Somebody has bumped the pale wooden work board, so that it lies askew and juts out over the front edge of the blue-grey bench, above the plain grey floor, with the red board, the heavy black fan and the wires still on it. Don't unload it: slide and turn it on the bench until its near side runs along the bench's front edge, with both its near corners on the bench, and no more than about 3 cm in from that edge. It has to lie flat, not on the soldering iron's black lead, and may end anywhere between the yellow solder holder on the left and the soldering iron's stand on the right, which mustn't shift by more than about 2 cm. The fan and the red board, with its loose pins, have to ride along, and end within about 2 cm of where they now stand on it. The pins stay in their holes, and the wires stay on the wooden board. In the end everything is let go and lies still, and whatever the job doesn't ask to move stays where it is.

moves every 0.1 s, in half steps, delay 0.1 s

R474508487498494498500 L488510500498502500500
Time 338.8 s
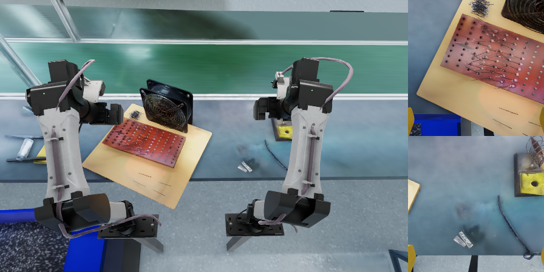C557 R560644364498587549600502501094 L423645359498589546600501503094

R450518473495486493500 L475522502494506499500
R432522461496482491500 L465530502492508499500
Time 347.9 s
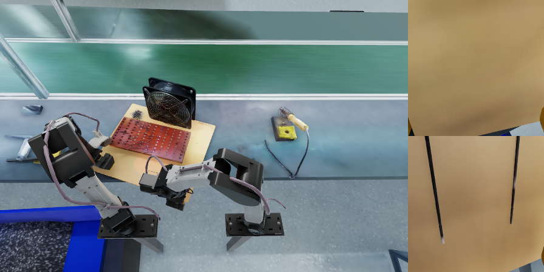C557 R490717327518592535527461588094 L401714349521597493592478469094

R571438603540488493500 L593494501502480476500
R569438600538490495500 L593494501502478476500
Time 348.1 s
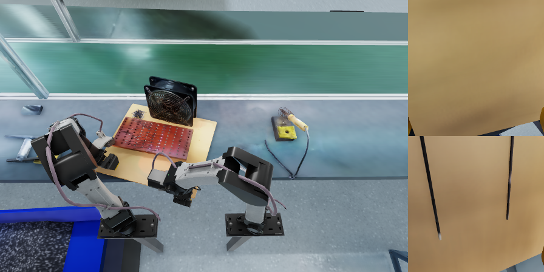C557 R495716331518591537523459588094 L406714348522597494593477472094

R567438600535492496500 L591494503504478478500
R567438600535492496500 L595492503504478476500
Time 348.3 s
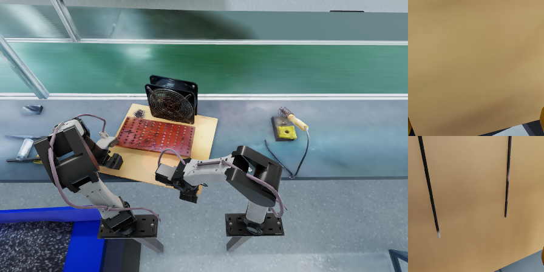C557 R500716334517591538520459589094 L410714348523597495594477477094

R565438599535494496500 L595490505502480476500
R561438599533494496500 L592490507502478476500
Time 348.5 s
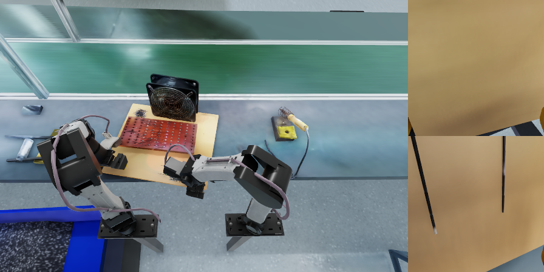C557 R505716338517591538518459589094 L414714347523597496595476481094

R561436599533494496500 L594490509504478476500
R561436601533494496500 L594488509505478474500
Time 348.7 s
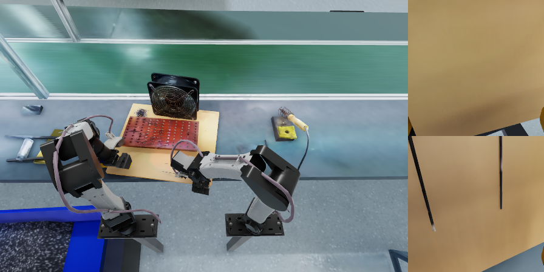C557 R510715342516591538516459590094 L418714347523597497596476485094

R552436593533496496500 L586486510505482474500
R539438585531498498500 L575486510505484474500
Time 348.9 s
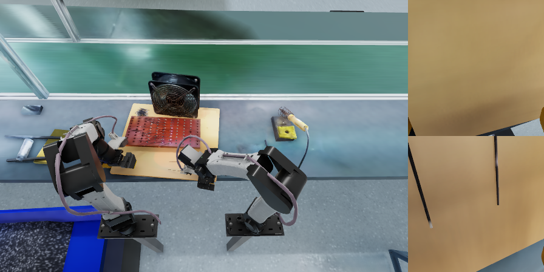C557 R515715346516591539514459590094 L423714347525597498596475489094

R529438574531500498500 L567486510504488476500
R531436575533502496500 L568486508505490474500
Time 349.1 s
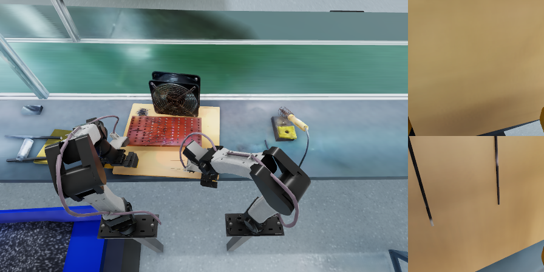C557 R515715347512592536513462592094 L423714348523597499597477492094

R536434578538506493500 L572484509505494472500
R540432583540508491500 L574482508505496470500
